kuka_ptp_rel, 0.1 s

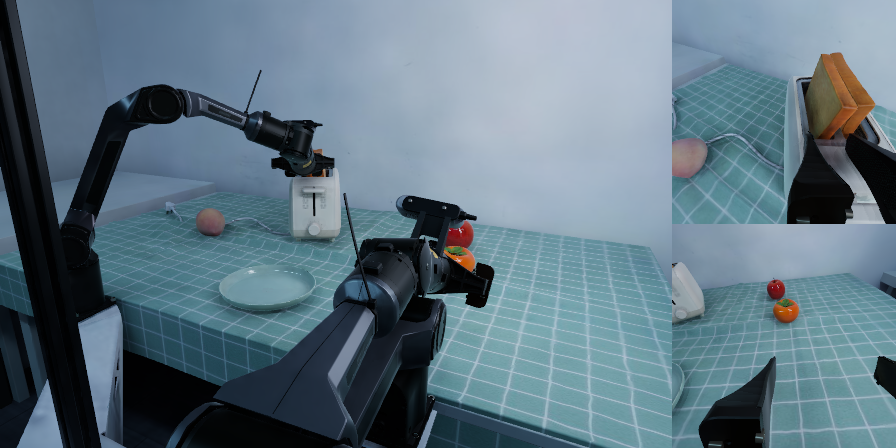R joints 2 1 1 -7 25 12, 170 -301 117, 92 -1 -40, -5 -99 -9, 100. L joints -39 118 -91 73 60 -106, 494 126 182, 80 43 -42, 47 -88 1, 36. Camera -426 -435 371, 85 44 -29, 46 -89 0

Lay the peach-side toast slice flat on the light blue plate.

L: PTP_REL {A1 0.10, A2 0.76, A3 -1.13, A4 -0.23, A5 -0.10, A6 0.48}
L: GRIP(35.5)
